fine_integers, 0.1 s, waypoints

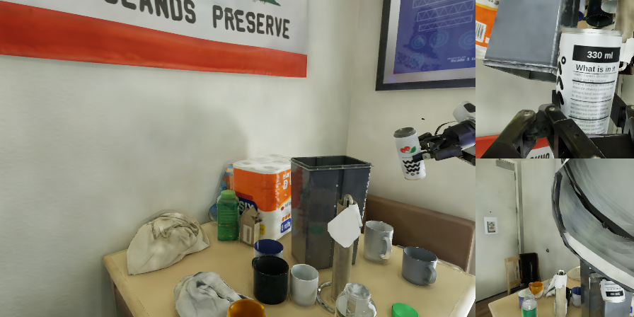R 557 -304 392, 64 65 -41, -75 64 -16, 52. Camera 260 569 538, 77 -60 -20, -61 -79 0
55675,-30411,39189,-9357,17889,3976,5233

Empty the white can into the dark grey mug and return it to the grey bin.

61369,-26795,44658,-9868,18697,3551,5245
